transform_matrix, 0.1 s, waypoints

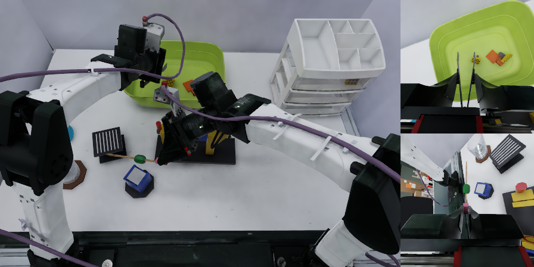R 225 78 184, -21 88 -43, 74 -15 -65, 13. L 552 141 128, 77 -19 -60, -30 -95 -10, 46. Camera -3 6 704, 49 -3 -87, -1 -100 3
right matrix: 0.635 0.744 -0.208 0.225 0.459 -0.147 0.876 0.078 0.621 -0.652 -0.435 0.184; gripper: 0.013
left matrix: 0.555 -0.304 0.775 0.552 -0.261 -0.947 -0.185 0.141 0.790 -0.099 -0.605 0.128; gripper: 0.046

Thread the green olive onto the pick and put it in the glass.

right matrix: 0.636 0.744 -0.206 0.225 0.459 -0.150 0.876 0.078 0.621 -0.651 -0.437 0.184; gripper: 0.000
left matrix: 0.489 -0.301 0.819 0.582 -0.221 -0.951 -0.217 0.135 0.844 -0.075 -0.532 0.123; gripper: 0.044
